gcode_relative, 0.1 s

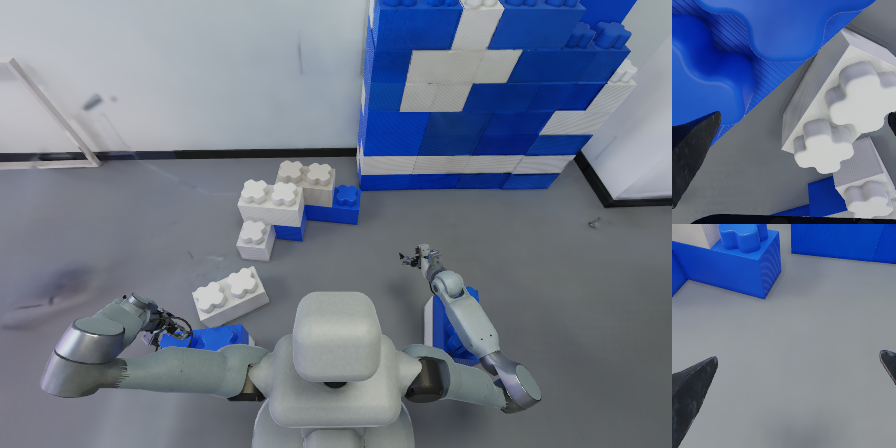R 538 -334 376, 78 21 -59, 27 -96 1, 101. L 213 544 411, 18 -14 -97, 61 79 0, 101. Camera -127 12 1595, 55 -2 -84, -1 -100 1

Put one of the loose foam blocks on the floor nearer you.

T2 G91 G1 X-3.4 Y1.9 Z1.7 A0.3 B0.6 C0.1 S101.4
